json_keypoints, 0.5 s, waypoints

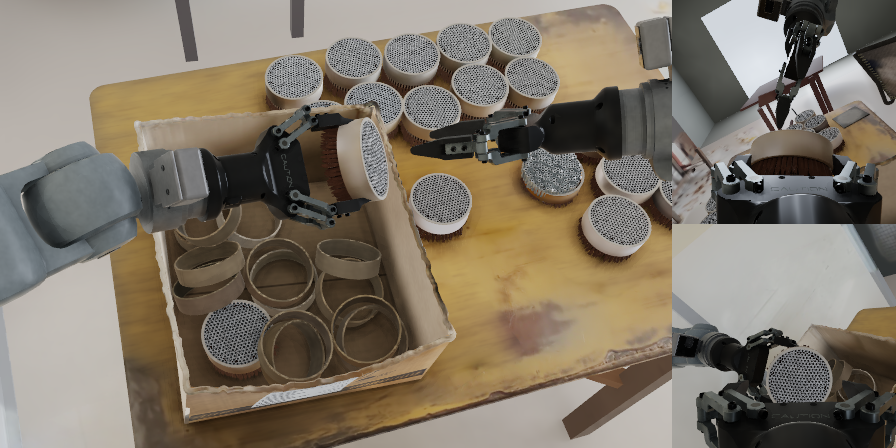R 602 -121 313, 13 92 -37, 70 -35 -63, 101. L 604 -68 277, 38 -89 -26, -86 -23 -46, 80. Camera 169 3 870, 51 -5 -86, -1 -100 6
{"right": {"points": [586.8, -231.1, 356.9, 560.1, -99.6, 350.8, 644.5, -141.6, 274.9]}, "left": {"points": [558.8, 38.9, 308.7, 561.4, -79.1, 254.1, 647.0, -56.2, 300.0]}}

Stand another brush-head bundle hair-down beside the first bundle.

{"right": {"points": [592.4, -169.6, 317.1, 565.7, -38.1, 310.9, 650.0, -80.2, 235.1]}, "left": {"points": [558.4, 38.8, 309.2, 578.7, -74.5, 264.2, 629.2, -60.9, 291.2]}}
